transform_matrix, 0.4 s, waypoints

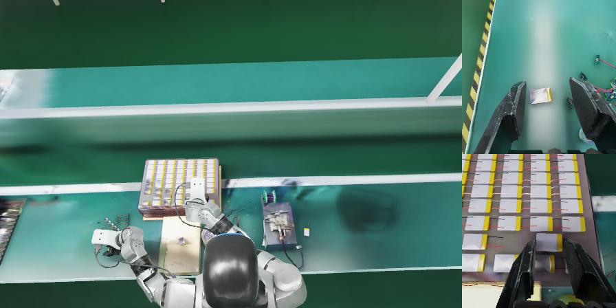R 362 116 115, 68 -2 -73, -3 -100 0, 28. L 201 468 42, -1 76 -64, 100 0 -2, 43. Camera -99 0 1066, 56 0 -83, -2 -100 -2
right matrix: 0.735 -0.025 0.678 0.362 -0.017 -1.000 -0.019 0.116 0.678 0.003 -0.735 0.115; gripper: 0.028
left matrix: 0.010 1.000 -0.014 0.201 0.645 0.005 0.764 0.468 0.764 -0.017 -0.645 0.042; gripper: 0.043

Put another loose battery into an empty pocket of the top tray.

right matrix: 0.711 -0.010 0.703 0.362 -0.001 -1.000 -0.013 0.123 0.703 0.008 -0.711 0.124; gripper: 0.017
